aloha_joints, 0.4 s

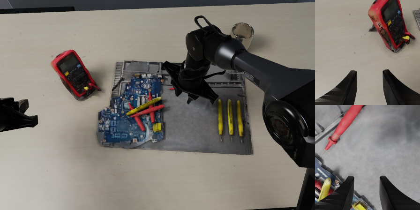R joints 33 117 -84 7 62 65, 347 -96 70, -1 5 -100, -67 -74 -3, 29. L joints 19 61 -34 -51 38 67, 286 311 166, 72 -14 -68, -19 -98 0, 29. Camera -18 -3 715, 46 -2 -89, -4 -100 0
[0.329, 1.060, -0.593, -0.884, 0.663, 1.163, 0.30, 0.580, 2.050, -1.467, 0.119, 1.084, 1.141, 0.30]

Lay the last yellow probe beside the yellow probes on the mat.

[0.329, 1.060, -0.593, -0.884, 0.663, 1.163, 0.30, 0.655, 2.105, -1.575, 0.127, 1.056, 1.436, 0.25]
